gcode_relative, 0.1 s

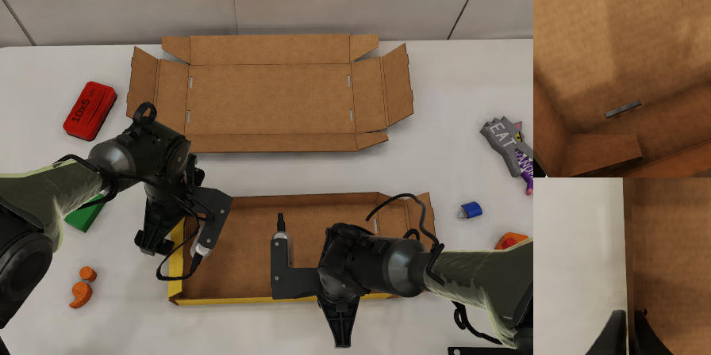R 153 -91 34, 1 0 -100, 100 3 1, 3. L 266 152 46, -8 7 -99, -94 32 10, 94. Camera -9 -11 857, 40 2 -92, 0 -100 -2

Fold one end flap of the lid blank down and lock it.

T1 G91 G1 X0.4 Y0.0 Z0.0 A0.0 B0.0 C0.0 S0.0
T2 G91 G1 X-0.2 Y-0.3 Z-0.1 A0.0 B0.0 C0.0 S93.2
